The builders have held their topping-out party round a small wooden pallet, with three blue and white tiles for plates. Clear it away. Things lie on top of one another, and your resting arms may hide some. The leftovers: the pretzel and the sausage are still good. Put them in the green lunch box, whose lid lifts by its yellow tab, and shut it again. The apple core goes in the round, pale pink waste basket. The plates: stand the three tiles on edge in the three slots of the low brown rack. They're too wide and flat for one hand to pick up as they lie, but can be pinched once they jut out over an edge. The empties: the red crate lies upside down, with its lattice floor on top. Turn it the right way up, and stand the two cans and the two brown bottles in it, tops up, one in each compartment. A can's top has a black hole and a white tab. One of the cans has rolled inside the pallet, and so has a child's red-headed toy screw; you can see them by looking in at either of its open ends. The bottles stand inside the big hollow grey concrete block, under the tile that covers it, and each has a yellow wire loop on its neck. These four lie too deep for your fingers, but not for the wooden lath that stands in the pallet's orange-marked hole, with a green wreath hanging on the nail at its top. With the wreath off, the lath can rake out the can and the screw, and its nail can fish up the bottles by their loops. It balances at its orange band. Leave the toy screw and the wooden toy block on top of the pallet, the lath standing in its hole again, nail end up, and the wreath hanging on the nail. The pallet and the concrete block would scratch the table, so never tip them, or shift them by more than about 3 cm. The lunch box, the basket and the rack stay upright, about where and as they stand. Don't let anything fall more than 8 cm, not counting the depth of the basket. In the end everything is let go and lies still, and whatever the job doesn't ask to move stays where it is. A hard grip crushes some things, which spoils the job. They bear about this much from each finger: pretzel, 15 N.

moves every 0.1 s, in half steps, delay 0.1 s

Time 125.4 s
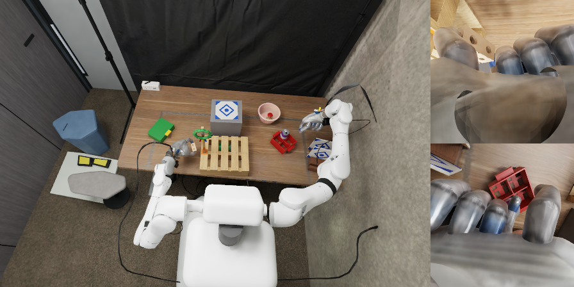C561 R624789432450570449462429441028e626727344 L466819418554583514471502596056e423779284

R459494520493516516500 L515486527504512502490
R447492523493520522500 L519486527504514502490
R453494518495516516500 L515490523504512502490
R455492520495516516500 L515488525504512502490
R443490525495520522500e498494504 L519488527504514502490
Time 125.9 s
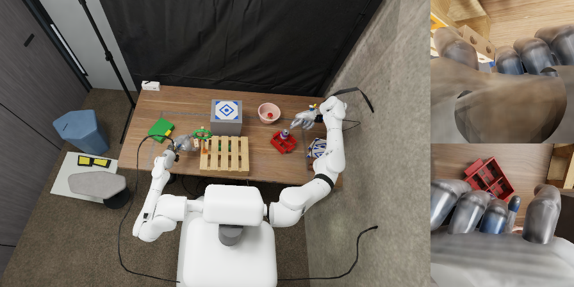C561 R610786438430556455467419451028e622726349 L470816424554583510483499599056e421779294

R453494520497516518500e502490500 L515488523504512502490
R465500514495516512500 L517488521504512502490
R451496520495522520500 L521488523504514502490
R455496518497516516500 L519488521502512502490
R453496518497514516500 L521488521502512502490
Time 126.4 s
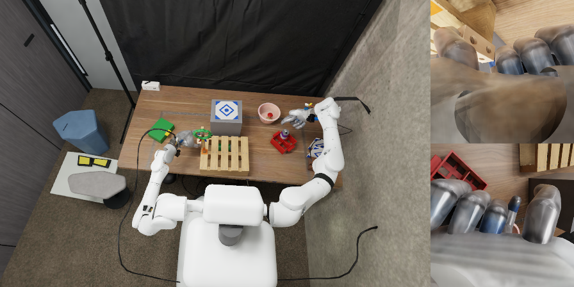C561 R600786443417544465472414458028e622726350 L474814429554584507493496600056e419778302

R441490525497520522500 L529486521502514502490
R451496518497516518500e502502498 L525488517502512502490
R453500516495516516500e500500500 L529488517502512502490
R451502522493522516500 L537490514500514502490
R459500516495516514500 L533490510500512502490
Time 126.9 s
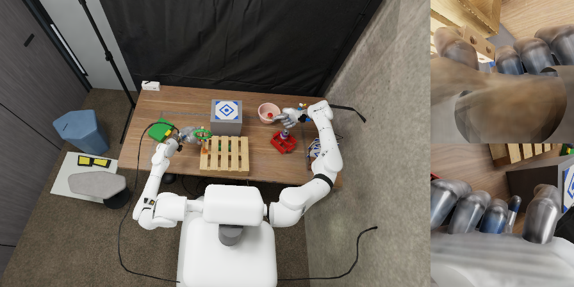C561 R586784449406527480481408465028e621729350 L481812432553585502504495600056e419777311

R453504518493516514500 L536488508500512502490e496490534
R445506529489524519500 L546488506498514504490
R457504518491516512500 L534492504498510504490
R461510518490518510500 L536490504498510502490
R453512530487526515500 L544494502496512502490
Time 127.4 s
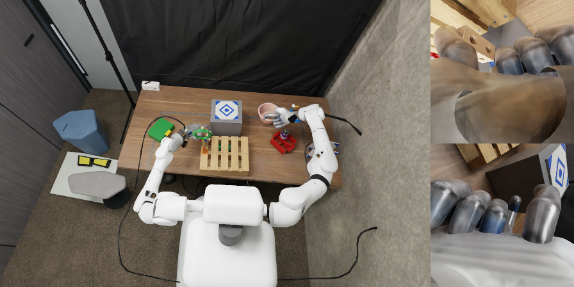C561 R576785455401515495487404475028e617734351 L489810433551586496513497599056e420776318

R437520529481528517500 L554498501496514502490
R447520529483528515500 L548504502498512502490
R471512517488518511500 L532506500498506502490
R477510515490514508500 L516512499
R479510519490516506500 L508518500
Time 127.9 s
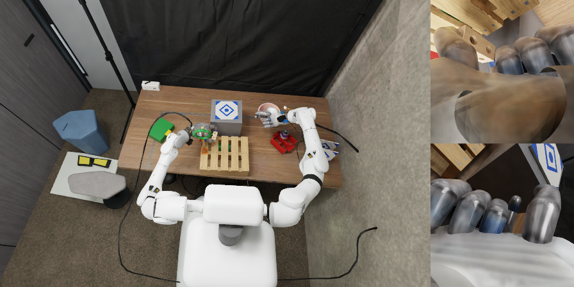C561 R563790461401505514494401490029e611739354 L497811434549587490520499598056e422776324

R475510515490514508500 L506520500
R483508511492512508500 L506516498500502500490
R490506508494510504500 L504510500
R490504506494508504500e498496504 L504512500
R490502506494506504500e500492504 L504514500
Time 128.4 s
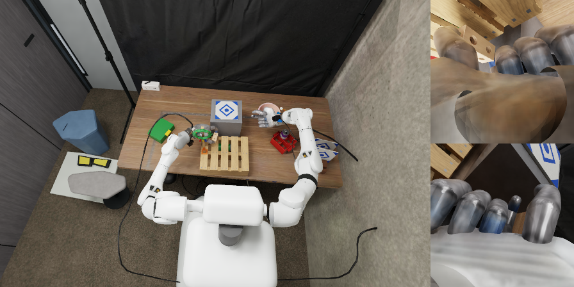C561 R558791463402500522499400496029e608741356 L498814434549587490521499598056e423776324

R498510508496506500500 L504516498
R494506508496508502500 L504518498
R488504507496506504500 L504518500
R494504502 L504512498
L504504500
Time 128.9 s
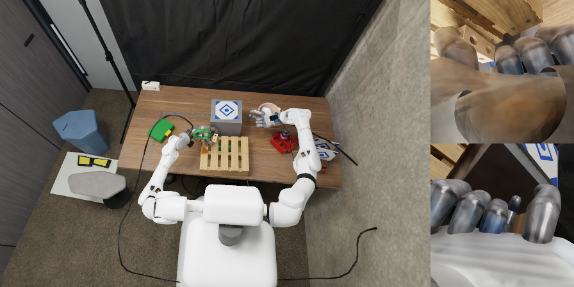C561 R557793465403500526500400499029e606741356 L498818434549587490521500598056e423776324

Re506492500
Re506490500
R508502502
R504500502
hold
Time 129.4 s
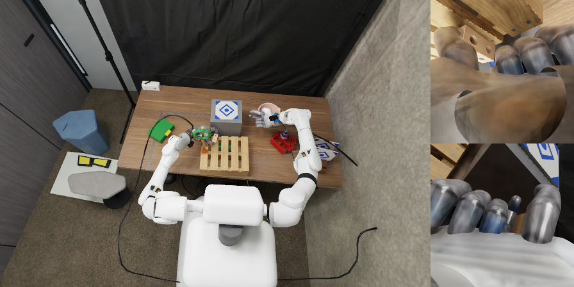C561 R557793465404500526500400500029e607741356 L498818434549587490521500598056e423776324

L500500500500500500522
L500500500500500500522
L500500500500500500518
hold
hold
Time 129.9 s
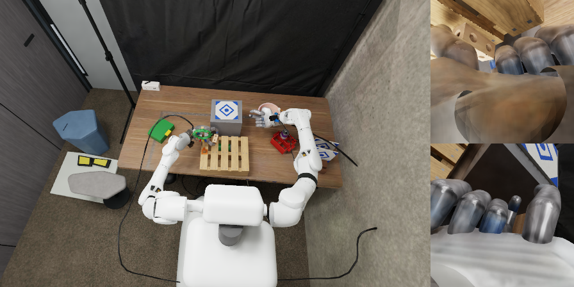C561 R557793465404500526500400499029e607740357 L498818434549587490521499598073e423776325

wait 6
R500498500498500500509 L500476500
R500498502498502500509 L500452500
R496498502 L496428502498502500500
R494498498 L492422504496502500500
R496500498 L490418510496502500500
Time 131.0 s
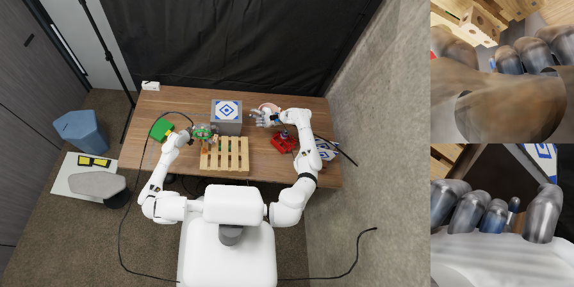C561 R557793466404500527500400500037e607740357 L498805433549586486523503597073e422775327

L492440508
Re508488500 L490440510494502500500
Re510486500 L490432508486504503500
R510508500 L487416519486502503500
L491434518492502502500
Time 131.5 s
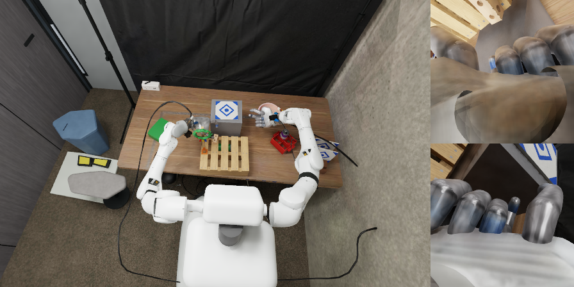C561 R557793465404500527500400500037e608739357 L497792434548585476526513596073e422770335

L490444535486492511500
L486450547477484519500
L495448558479480521500e506430590
L499460560481480523500e506420588
L493478558479478527500
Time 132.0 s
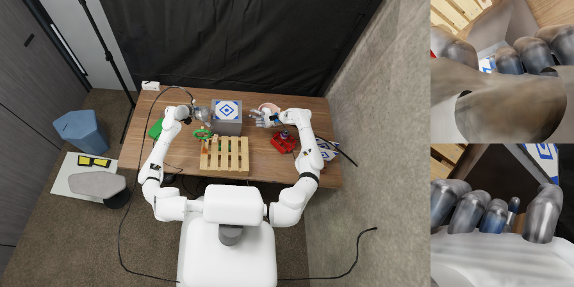C561 R557793465404500527500400501037e608738357 L494783444539586466510533594073e425758351

L493482560481476527500
Re508488502 L505482558483476525500
Re508486502 L510484552485476523500e541412570
R506506500 L514486531493486514500e516430545
L505490530499484516500
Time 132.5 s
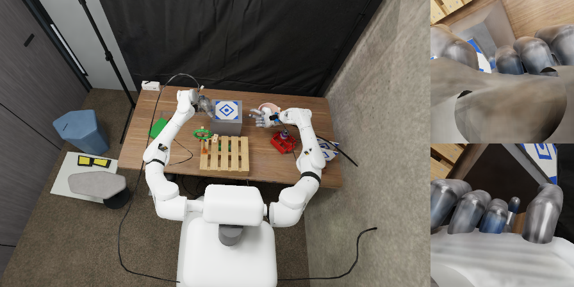C561 R557793465404501527499400500037e609737357 L495781456529587460484546588073e433742368

R496498500 L505498530497480518500
L519500523495482516500e542450534
L517496513498490508500e519456523
L505494516500492508500
L503496516500490510500
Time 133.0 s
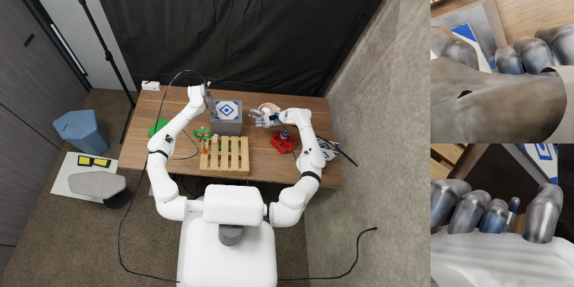C561 R556793465404500527500400500037e609737357 L496781461524589462468545583073e440732374

L511500512498490510500
L514500509498490508500e525464515
L512500509498490508500e523460515
Re506488500 L503496516502490510500
Re506488500 L505494512502492506500
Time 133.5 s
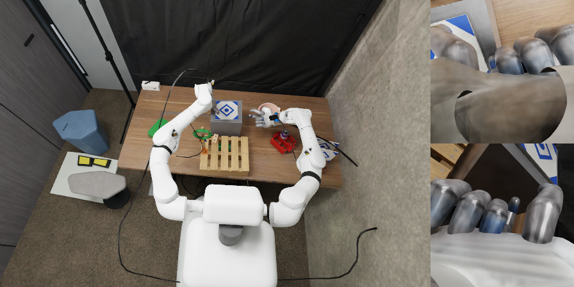C561 R556792465404498527502400500037e609737357 L498781464521590463457543580073e446726377

R504506498 L504498504
Le498488502
R494498498 Le494490502
L492498502
hold
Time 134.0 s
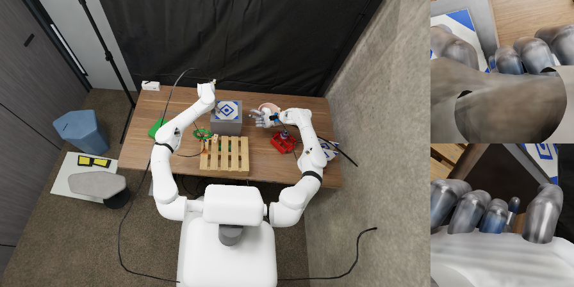C561 R556793465404500527500400501037e610736357 L499781465520591464455541579073e448724378

hold
L502502498
hold
hold
hold
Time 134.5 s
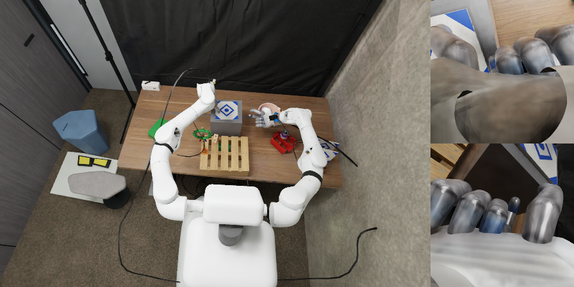C561 R556793465404500527500400500037e610735357 L499781464521591464455542579073e448724378

L500510500500500500475
L502516498500500500475
L502520496498500500491
L502514498
L502514498e494490500
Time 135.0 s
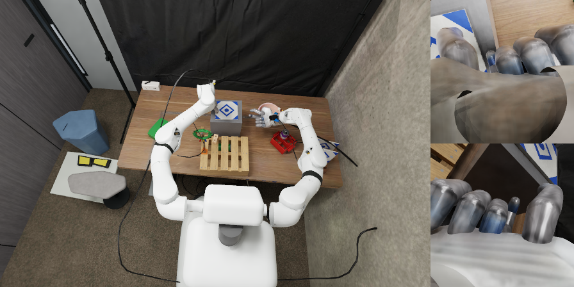C561 R556793465404500527500400500037e610735357 L499784464521590463455543578049e448724378

L504516498e494490500
L494512502
L498510502
L500510500
L500506498
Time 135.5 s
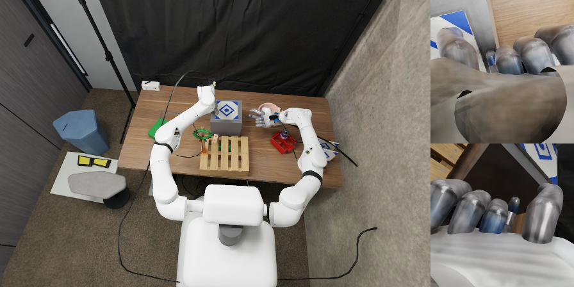C561 R556793465404500527500400500037e610735357 L499786464521591464455542579049e448724378

L502504498
L502506498
L502506498
L502504498
L502504498
L502506498
L514506497
L526504497
L550504496
L500500500500500500500
L500500500500500500500
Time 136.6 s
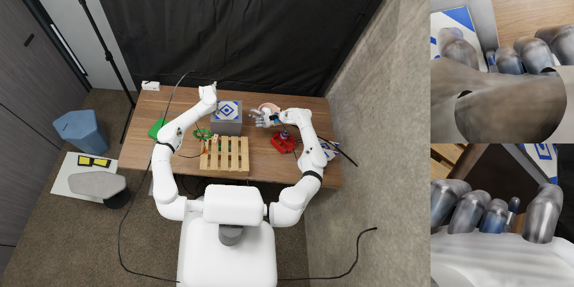C561 R556793465404500527500400500037e610735357 L503786464521591464455542579048e450724378

L484502505
hold
hold
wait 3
L500498496
L500498492
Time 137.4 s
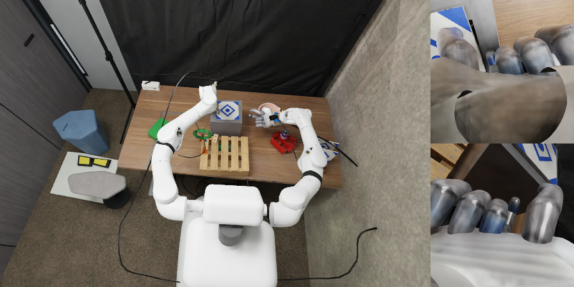C561 R556793465404500527500400500037e610735357 L501786465521591464453542578048e450724378

L506498492
L510500496
L514500499
L516498499
L516498499e512484503
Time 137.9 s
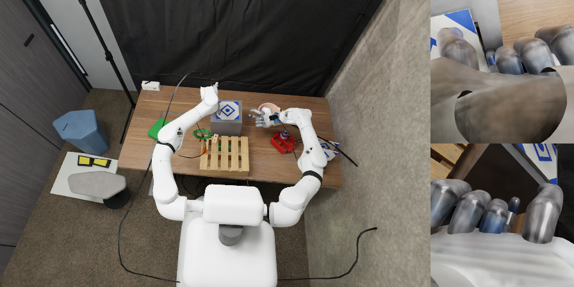C561 R556793465404500527500400500037e610735357 L503786464521591464453542578048e451723378

L518498499e512484503
L516496499
L518498499
L518498499
L518498499
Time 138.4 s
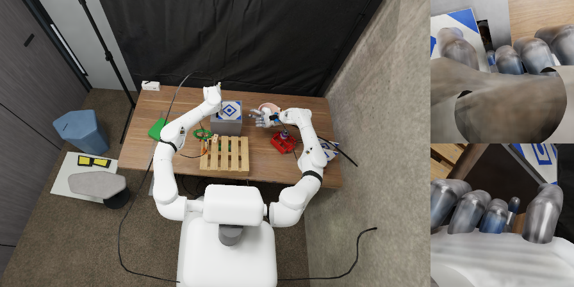C561 R556793465404500527500400500037e610735357 L506786464521591464453542578048e454722379

L518498499
L512498499
L512498499
L514498499
L518498499
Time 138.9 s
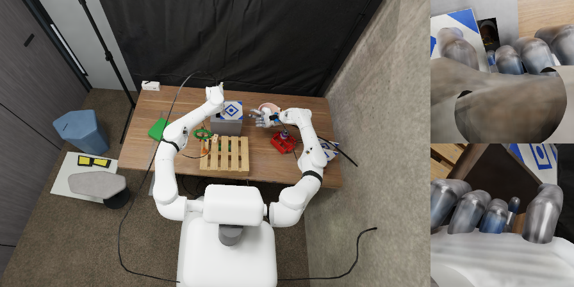C561 R556793465404500527500400500037e610735357 L510786464521591464453542578048e457721379

L518498499
L518498499
L518498499
L518498499
L518498499
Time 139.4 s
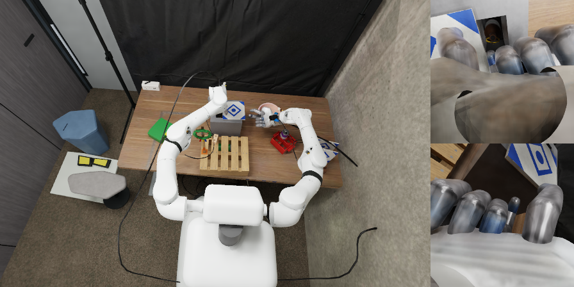C561 R556793465404500527500400500037e610735357 L513786464521591464453542578048e461721379

L518498499
L518498499
L518498499
L514498499
L508498500
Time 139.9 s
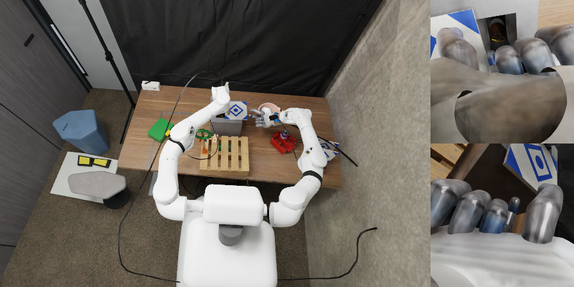C561 R556793465404500527500400500037e610735357 L517786464521591464453542578048e464721378

hold
hold
hold
R488500501
R476500501
R476500499
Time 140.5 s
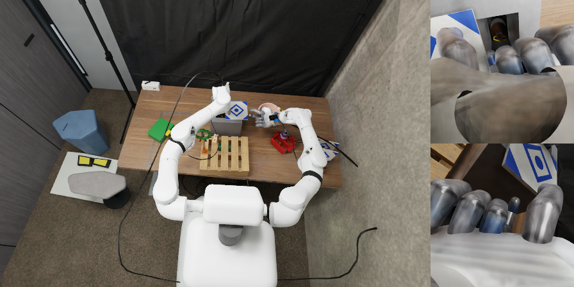C561 R555792466404500528500400500037e610736357 L517786464521591464453542578048e465720378

R476502497500496502500
R478502499
R476502499
R480500499
R480500499
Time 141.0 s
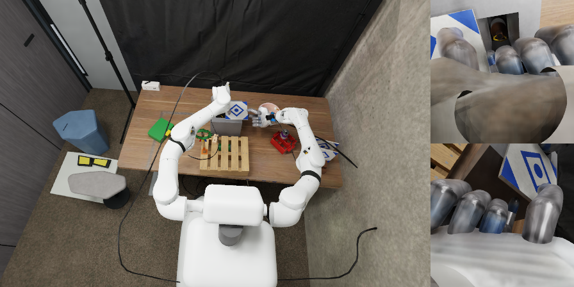C561 R550792466404500527500400500037e608736358 L517786464521591464453542578048e465720378

R480502499
R480502499
R484502497
R488500499
R494500498e502492502
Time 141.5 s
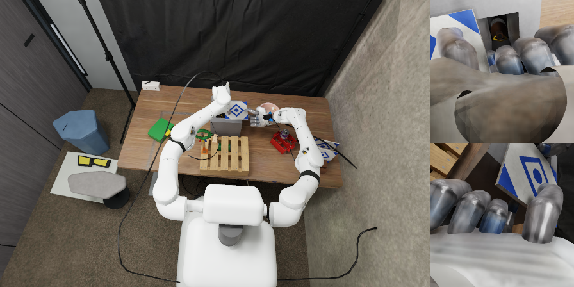C561 R548793466404500527500400500037e607737358 L517786464521591464453542578048e465720378

R496500498e504492502
R502506500
R500504498
R496500498
hold
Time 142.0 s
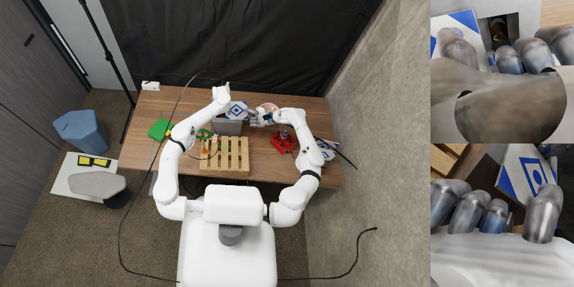C561 R547793466404499526501400500037e608736358 L517786464521591464453542578048e465720378

hold
hold
hold
hold
hold
R500500500500500500462
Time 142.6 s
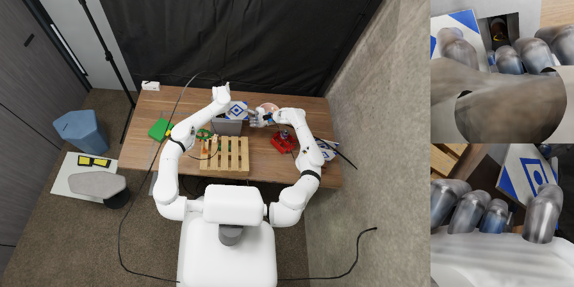C561 R547793466404500526501400500022e608736358 L517786464521591464453542578048e465720378

R500500500500500500462
R500500500500500500495
hold
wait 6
R508488500 L492478498
R516476499 L484456499
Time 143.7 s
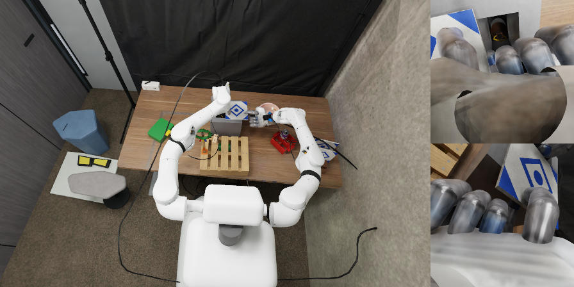C561 R548792465404500526500400501005e610735356 L517784463521591463454542578048e460721378

R531466482508494498498 L462452500508498490500
R542464464514490495498 L446460495513498481500
R540476460512490493498 L441478489511498481500
R534486452512488493498 L447498487509498482500
R531486444516484493498 L457510484511500479500
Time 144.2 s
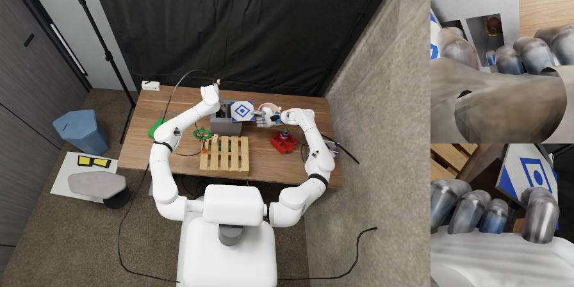C561 R557785458402501519497400491005e619734349 L508776462532590472459540582048e444724376

R539490438518484491498 L453518482511498477500
R524494457512490495498 L463516484505498484500
R522494457512490495498 L463516480505500486500
R529492447516486493498 L463512478511502481500
R543490438516486491498 L451520474513500477500
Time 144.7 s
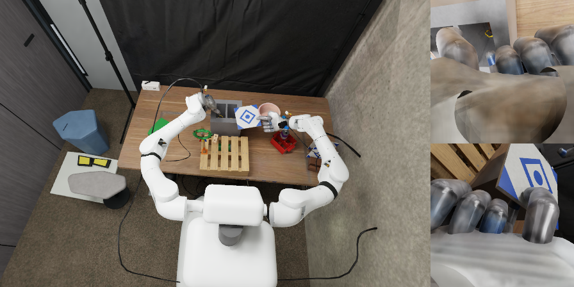C561 R566782446401505509493403477005e629731337 L500778458547586479467539586048e427737367

R526494457510490494498 L461520478505498486500
R524496459510488494498 L460524466505502486500
R532492448514484491498 L460516456511506479500
R547494442515484487498 L441526449511504479500
R541496446513482485498 L441532441509506482500
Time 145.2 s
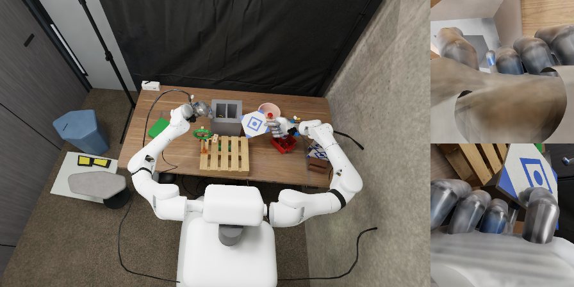C561 R575779433401513498488407464005e636726325 L491780450560578485477535591048e413749349

R536496450511482485498 L445532435509508482500
R536494454511484487498 L445534435509508484500
R525498469508490492498 L458530454506504490500
R525502471506490490498 L460528452504504490500
R530500464507484486498 L459522444507508486500e464494416
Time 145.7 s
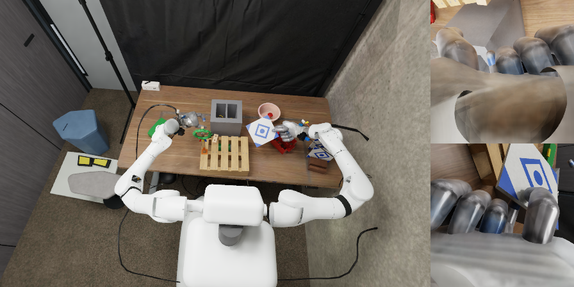C561 R584778422405526485483413453005e640720315 L482784435572568486491529595048e401754325

R540498462507484484498 L449528436509508484500e466492408
R525498477506490490498 L456532456506504492500
R527498479506490490498 L462532452506504492500
R537498472507486484498 L465522442511508487500
R541496472507486482498 L459530434513508487500
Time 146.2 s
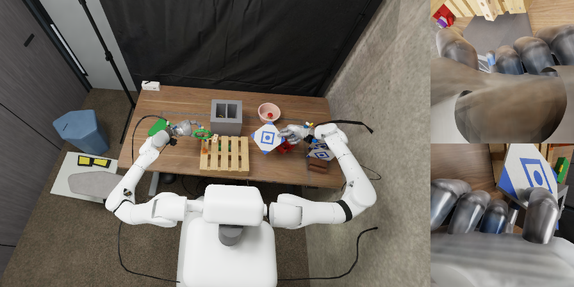C561 R592778414412540475478419446005e640720310 L474787422578561487501519598048e396754308

R545494468509482478498 L483528439522504499500
R552496463509478474498 L509520445530500509500
R554496465507478472498 L526508451524502509500
R552498467507478472498 L522506463516502507500
R551498470507478470498e499510482 L511502481508500506500
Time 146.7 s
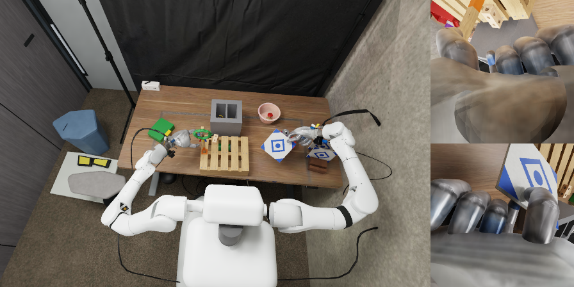C561 R604778406429560463471428437005e640721305 L476790413574567499502499600048e396755297

R551500470507480470498 L506500492
R543498472507480472498
R545500472505478470498
R545502474505478470498e499522488
R545502474505478470498e499530486
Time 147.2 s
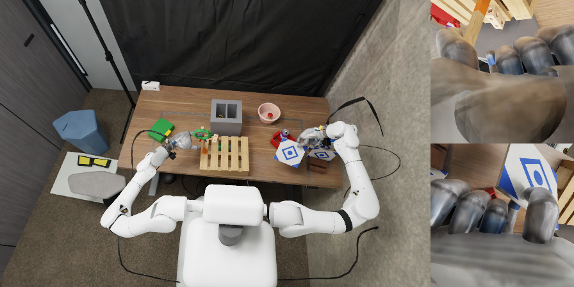C561 R618779399459579455465440428005e640723301 L476790412574567499502498600048e395755295

R539500474507478472498
R541498476507478470498
R541504474505480470498
R543504474504480468498
R541508476502480468498
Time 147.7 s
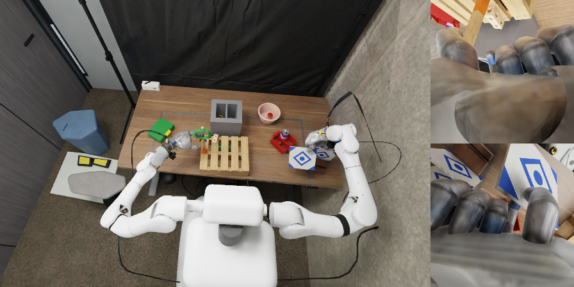C561 R630780392493588454464454419005e640728297 L476790412574567500502498600048e395755295

R537510480502480468498
R535516484502482468498
R531520486502482466498e501494478
R528524491502484466498e501488480
R526526493500486464498
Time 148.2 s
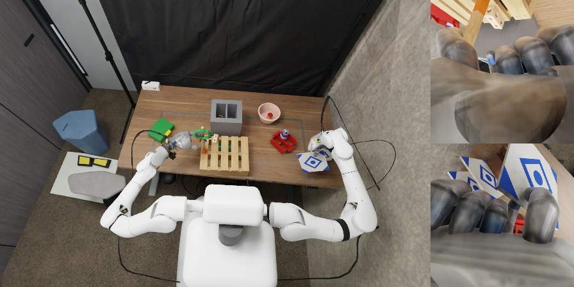C561 R641784389531585458465469411005e640729293 L476790412574567500502498600048e395755295

R522532497498486464498
R518534501498486464498
R514540503498488464498
R512542505500490464498
R508546506498490464498
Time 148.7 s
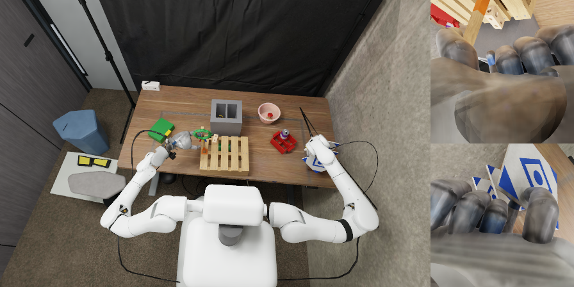C561 R646790391560571463465481408005e640727294 L476790412574567500502498600049e395755295

R508550506496490464498
R510552510498492462498e498512544
R510552510498492462498
R507548514498492464498
R503548518500492466498e479614515
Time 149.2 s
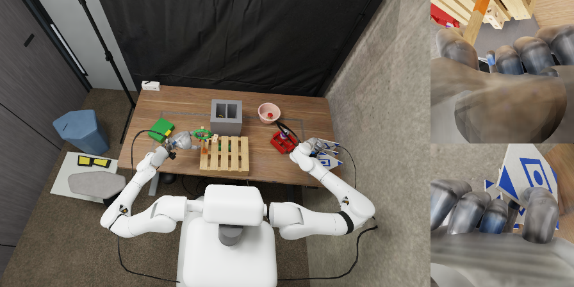C561 R651799394581549468467493406005e639730300 L476790412574567500502498600049e395755295

R495546514499494474498e476600507
R494534500496498490498
R504516502498500490498
R508510508501500486498
R506518504499500488498e459592476
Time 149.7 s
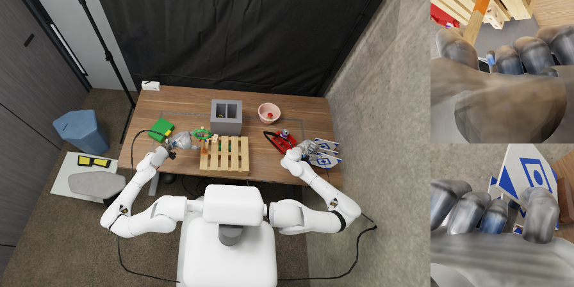C561 R651805397590533473472498404005e634747302 L476790412574567500502498600049e395755295

R504522500497500488498e461582478
R508522496500502490498
R510514502501500488498
R502514502
R500508500
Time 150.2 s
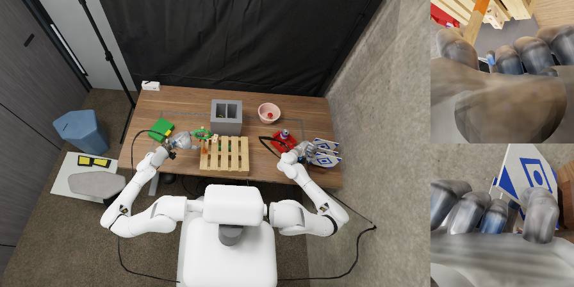C561 R652809397593526472471500404005e630757300 L476790412574567500502498600049e395755295

hold
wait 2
R502504502
R502508500
R500514498
R500516498e484526493
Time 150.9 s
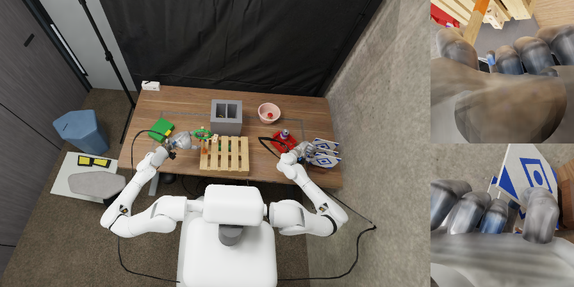C561 R652810398593526473471501404005e629758300 L476790412574567500502498600049e395755295

R500518498e480530491
R500520496
R502516498
R502518498
R500516498e482522493
